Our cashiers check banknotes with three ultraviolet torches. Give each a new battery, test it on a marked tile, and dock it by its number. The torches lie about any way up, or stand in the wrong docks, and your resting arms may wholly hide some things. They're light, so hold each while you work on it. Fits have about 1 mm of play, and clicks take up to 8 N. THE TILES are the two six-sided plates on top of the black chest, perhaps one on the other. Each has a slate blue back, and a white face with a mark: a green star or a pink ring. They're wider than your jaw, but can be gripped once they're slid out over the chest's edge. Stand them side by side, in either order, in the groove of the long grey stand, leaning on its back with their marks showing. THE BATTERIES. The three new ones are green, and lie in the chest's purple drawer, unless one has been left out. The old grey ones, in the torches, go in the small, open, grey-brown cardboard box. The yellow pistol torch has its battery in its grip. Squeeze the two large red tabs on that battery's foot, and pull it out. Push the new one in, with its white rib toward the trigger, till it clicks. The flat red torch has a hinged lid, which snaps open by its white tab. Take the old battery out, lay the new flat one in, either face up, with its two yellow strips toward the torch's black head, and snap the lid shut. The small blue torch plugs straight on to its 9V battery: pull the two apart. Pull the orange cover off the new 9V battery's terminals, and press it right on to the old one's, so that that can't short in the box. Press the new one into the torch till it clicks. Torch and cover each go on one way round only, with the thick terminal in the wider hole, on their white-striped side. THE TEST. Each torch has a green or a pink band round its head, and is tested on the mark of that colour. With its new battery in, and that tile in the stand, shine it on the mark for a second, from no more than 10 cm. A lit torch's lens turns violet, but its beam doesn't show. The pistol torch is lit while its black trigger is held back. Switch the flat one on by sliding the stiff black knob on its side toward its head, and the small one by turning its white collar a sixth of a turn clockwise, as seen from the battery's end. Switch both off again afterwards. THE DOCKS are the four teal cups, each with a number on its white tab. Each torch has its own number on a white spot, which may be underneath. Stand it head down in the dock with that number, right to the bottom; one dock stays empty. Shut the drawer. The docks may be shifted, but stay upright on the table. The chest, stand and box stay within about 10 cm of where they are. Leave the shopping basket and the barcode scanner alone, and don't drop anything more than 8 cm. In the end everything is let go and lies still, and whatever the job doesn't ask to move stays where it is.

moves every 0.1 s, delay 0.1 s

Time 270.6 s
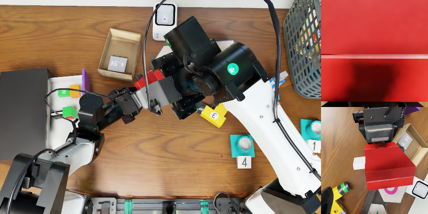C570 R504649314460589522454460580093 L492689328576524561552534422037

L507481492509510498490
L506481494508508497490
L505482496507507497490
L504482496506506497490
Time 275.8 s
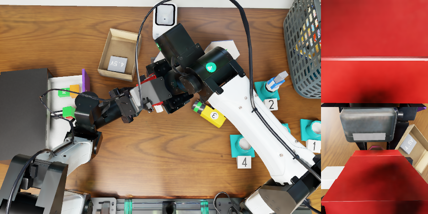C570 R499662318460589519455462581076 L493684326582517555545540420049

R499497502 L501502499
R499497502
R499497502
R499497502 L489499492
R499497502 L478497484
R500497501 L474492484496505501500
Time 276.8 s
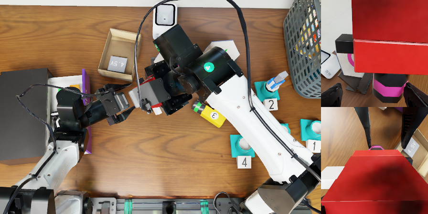C570 R498662318458589517455463581076 L484681322582523552544532416059

R510483506517504494490 L500500498501504501500
R513476506523505493490 L502494506494506502500
R516470503525506492490 L505489514488509503500
R520468504527507492490 L507482522488512504500
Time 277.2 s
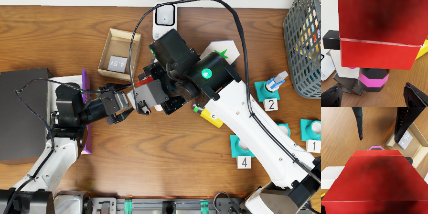C570 R499661319464588530453455576076 L485680322585527546539526412059

R521470506528508492490 L508484523488513505500
R523480507527509491490 L509489523489514504482
R524487508527509490490 L510492523490515504482
R524505508526509489490 L510498521491515503491
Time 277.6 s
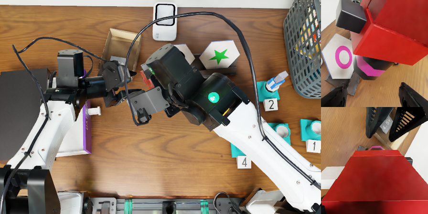C570 R500655320469581550453442566076 L486675329587539531530509405050

R524519507525509489490 L510501520492515503500
R524520505520508490490 L510503515496512501500
R525523504518508490490 L510505514497512501500
R522521505519508492490 L510507512493511501500
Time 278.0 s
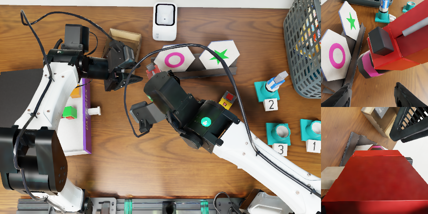C570 R503665322478570568451432554076 L488674336587547513518493402042

R522523504520508492490 L510510515492511501500
R521513502515507493490 L508510511497508500500
R521514502515507492490 L508511510496508500500
R519515505518508494490 L508510509492509501500
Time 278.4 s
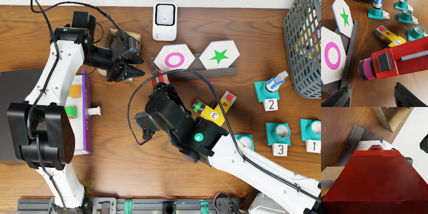C570 R505677322483561577449428546076 L490676340587549501510484402042

R519520504519508493490 L509513513491509501500
R521517501513508492490 L507516511495508501500
R521517502511508491490 L510516506497506501500
R517516504511507492490 L512515502498505501500
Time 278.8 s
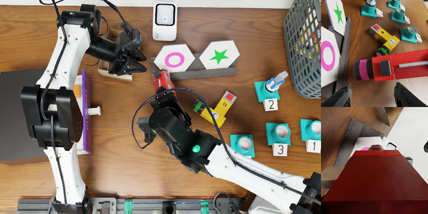C570 R507684323485550585449422537076 L491677344586550491504475403042

R516517503510507492490 L513515500496504501500
R517517501508507491490 L512516500495504501500
R516512501508507492490 L509516500494503501500
R514508501508506494490 L508515499494502501500
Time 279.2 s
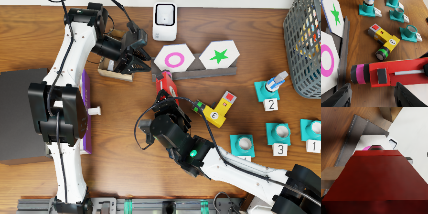C570 R508690323488544589448421532076 L495678345586550488501475403042

R514507501507506494490 L508514499495502501500
R514507500506506494490 L508514499495502501500
R514508500506506494490 L508514499495502501500
R514507500506506495490 L507515499494502502500
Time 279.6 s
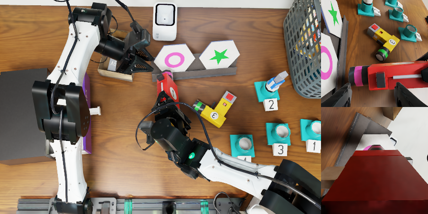C570 R509692324489540591447421529076 L496679345585550486499474403042

R514504500505506495490 L505513498494501502500
R513502500504506495490 L504512498495501501500
R512498500503506496490 L503511498495501501500
R511497500503506497490 L503511498495501501500
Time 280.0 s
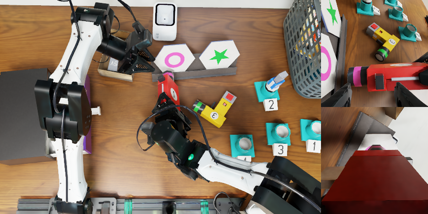C570 R509695324491539592445421528076 L497680345585551485499473404042

R511497500504505497490 L503511498495501501500
R510495500504505498490 L502510498496501501500
R510497500503505498490 L501506499
R509499500502504498490
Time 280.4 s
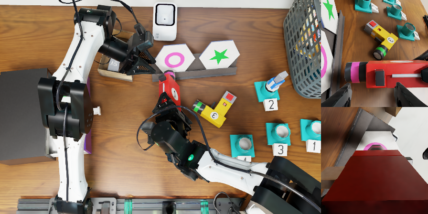C570 R510694324493537593445421527076 L498683345584551482498469405042

R506499500501503498490
R503499500
hold
hold
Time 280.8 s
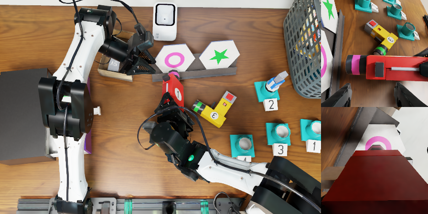C570 R512694324497536593444422528076 L498683345584551482498469405042

R498499500
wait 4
R501493503 L502495502
R503487505 L503489504
R502485505 L505492503
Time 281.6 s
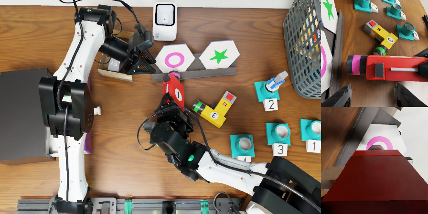C570 R513695323498537593442424529076 L498682345584551481498468405042

R498483505502499504490 L507497501
R497484506502499505490 L508502500
R497487506502499504490 L507502499
R498487506502499504490 L504502499
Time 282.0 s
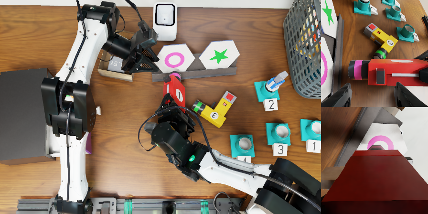C570 R513694323497538593441425529076 L500681346584551481497470405042

R498487506502500504490 L501502498498498500500
R497488505502500504490 L499502498498498500500
R497491503502500504490 L499501497497498500500
R498495502 L499499497
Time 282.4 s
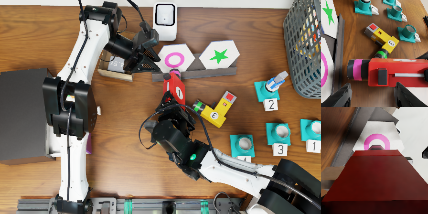C570 R513692324496536593443423528076 L501682346584551482497470405042

L499499497
L499497498
L500494499
L500493499
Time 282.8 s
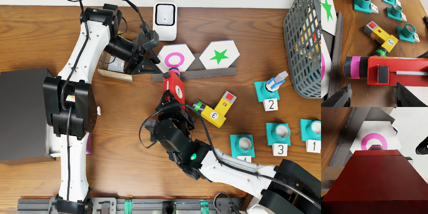C570 R513691325496536593444422528076 L501683345584551481498467406042

L500493499
L500493500
L500495500
L500498500
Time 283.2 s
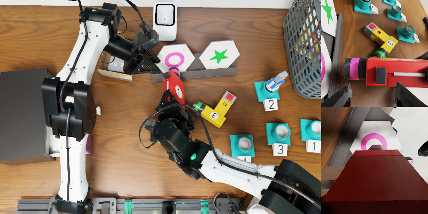C570 R513691325496536593444422528076 L501682345584551482499468405042

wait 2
L505503495501501498500
L509507491501502497500
L511510488499502498500
L510507490
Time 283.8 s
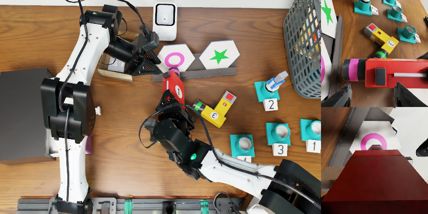C570 R513691325496536593444422527076 L502683344585550482498470405042

L509506493
L508505496
L508505496
L509505496
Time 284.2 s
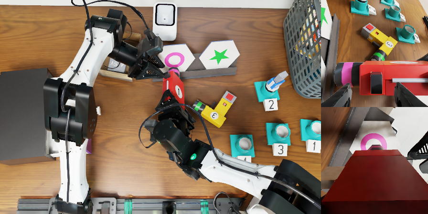C570 R513691325496536593445421527076 L505685342585549481496470405042

L509505496
L509505496
L507505496
L504503497
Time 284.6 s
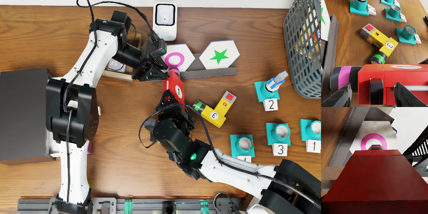C570 R513691325496536593445421528076 L507687342585549481496470405042

L502502498
L501501498
L501501498
L501501498
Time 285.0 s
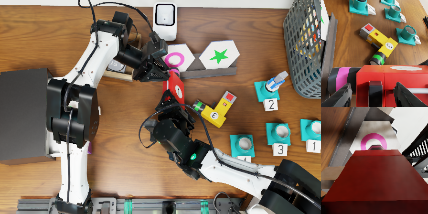C570 R513691325496536593445421528076 L508687341585549481497469405042

L501501499
hold
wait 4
L500501500500500499460
L500501500500500499460
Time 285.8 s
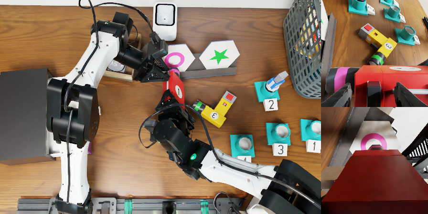C570 R513691325496536593445421528076 L508687341585549481496468405029

L500500500500500500483
L500500500500500500488
L500500500500500500488
L500500500500500500488
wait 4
R499500499 L499501502
R499500499500499500490 L498503505501500501490
R498499498 L497504507
R498500498 L497505508502499501490
R497499498 L496506510503499502490
R496499498500498500490 L496507511502499502490
R496499498 L495509513503499503490
R496499498 L495509514503499503490
R496498497 L494511516503499504490
R495498497500498501490 L493512519504499504490
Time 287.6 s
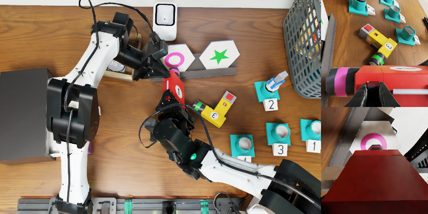C570 R513691325496536593445421527076 L508687341585549481496469405012

R495499496 L491514520504498504490
R495500496499497500490 L491515519503498504490
R494499496499496501490 L489517520504498505490
R493499495499496501490 L488518522504498506490
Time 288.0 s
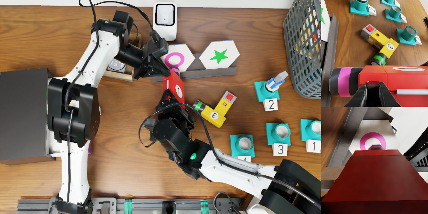C570 R513690325496535594445421527076 L508687342585549481497469405012

R492499495499496501490 L487518523504498506490
R492499495500496501490 L487518521504498506490
R492498494500496501490 L486519522505497506490
R491499493499495501490 L485521523505497507490
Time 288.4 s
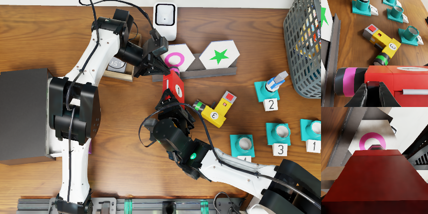C570 R512690325496535594445421527076 L508687344585550481497469405012

R491499493499495501490 L483522525505497507490
R490499493500495501490 L483523526505497507490
R489498492500494501490 L481524528506496508490
R488498491499494501490 L479526530506496508490
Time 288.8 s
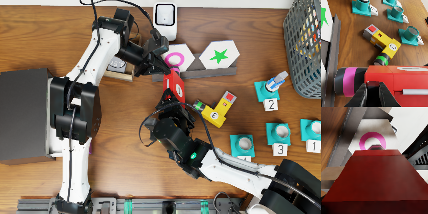C570 R513690325496535594445421528076 L508687344585550481497469405012

R487498490499494501490 L478527531506495509490
R500500500500500500490 L500500500500500500490
L500500500
L498502502
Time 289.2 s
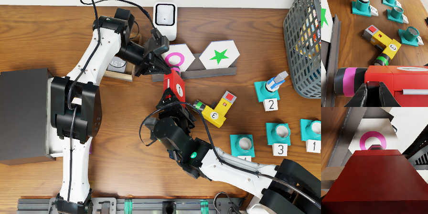C570 R513690326497535593445421528076 L509687344585549481496469405012

L498502502
L498502502
L498502502
L498502502
L498502502
L498502502
L498502502
L498502502
L498502502
R500500500 L499501499
R501501500 L501499497500500500490
R502501501500501499490 L502498494499501499490
R502502501 L503498494
R503502501 L504497492
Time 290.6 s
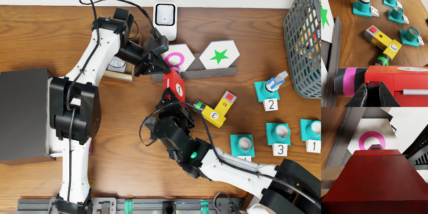C570 R513690326496535594445421527076 L508687344585549482497470405012

R504503501 L505495490498502498490
R505503502 L506494488497502498490
R506503502 L506494488497502498490
R507503503499503499490 L507492487497502497490
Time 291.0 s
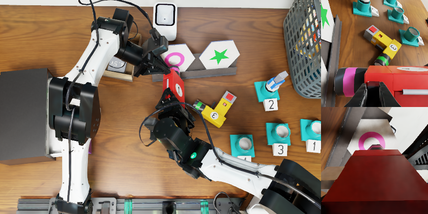C570 R513690326496535594445421527076 L508687344585549482497470405012

R507504503499503499490 L508491485497503497490
R508504503499503499490 L510490484497503496490
R508504503499503499490 L510490485497503496490
R508504503499503499490 L512489483496503495490
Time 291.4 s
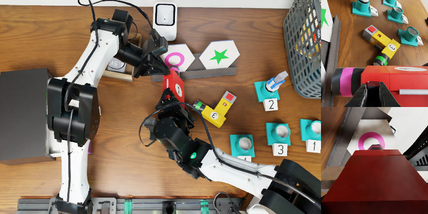C570 R512690325496535594445421527076 L508686343585549482497470405012

R509504504499504499490 L513487482496503495490
R510504504499504498490 L514486481496504494490
R510505504499504498490 L514486482495504494490
R510505505499504498490 L515486482495504494490
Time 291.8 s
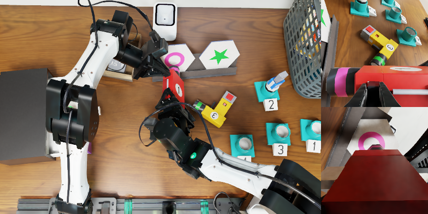C570 R512690325496535594445421527076 L508686342585549482497470405012

R511505505499504498490 L516484479495504493490
R511505505499505498490 L517483477494504493490
R512506506499505498490 L517482477494504493490
R513506506499505498490 L519481475494505492490
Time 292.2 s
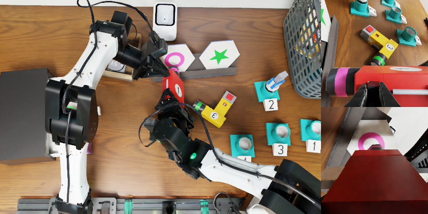C570 R512690325496535594445421527076 L508686342585549482497470405012

R500500500500500500490 L500500500500500500490
hold
L501499498
R503500502 L502499497
R503500502 L503499497499501500530
R503500502 L503499497499501500530
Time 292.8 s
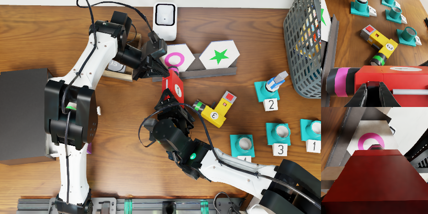C570 R512690325496535594445421527076 L507686341585549483498470405016

R502501501 L502499497499501500521
R503501501 L503498495
R503501501 L503498495
R503501501 L503498496
R503501501 L493492498
R503501501 L483487500
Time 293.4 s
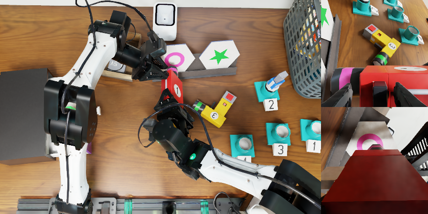C570 R511690325495534594445421526076 L506686342585550483499470405041

R503501501 L476482507
R502501501 L469482516505500497500
R502501501 L476493516505500497500
L488504513505501497500
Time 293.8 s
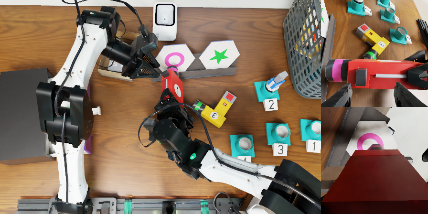C570 R512690325495534594445421526076 L501679340584550480498466406041

R512497499500507505490 L498508508503502498500
R522493497500513510490 L500507506
R531487497502519515490 L500506506
R534479499505522520490 L500506506
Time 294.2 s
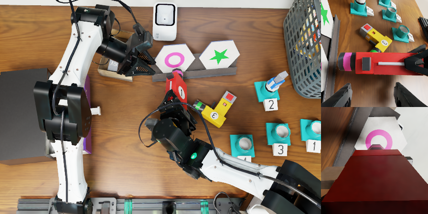C570 R516691324501538593448421533076 L498678342585550482497470405041

R535477499506524521490 L500506504
R535478498506524521490 L500503503
R534478499506524522490 L500499502
R533477499507524523490 L500499502
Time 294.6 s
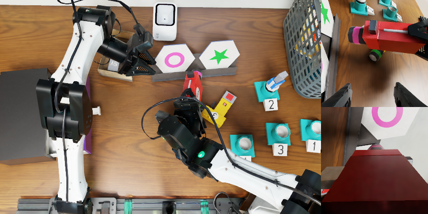C570 R527688323516539591468415542076 L498680343585549481496470405041

R533477499508525523490 L499499501
R533478499508525523490
R533478499509525523490
R533478499509524522490
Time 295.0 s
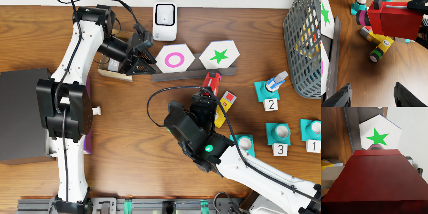C570 R538684322531543585494412547076 L498679343585549481496470405041

R532478498509524522490
R532479498509524521490
R531481498509524521490
R530483498508523521490
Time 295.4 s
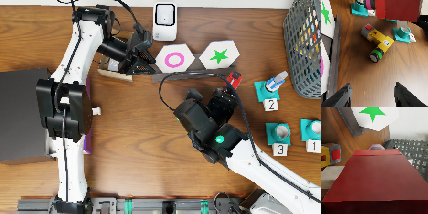C570 R550679321544547577521412542076 L498679343585549481496470405041

R530485498507523521490
R530486498507522520490
R529488497507522520490
R528489496506521519490
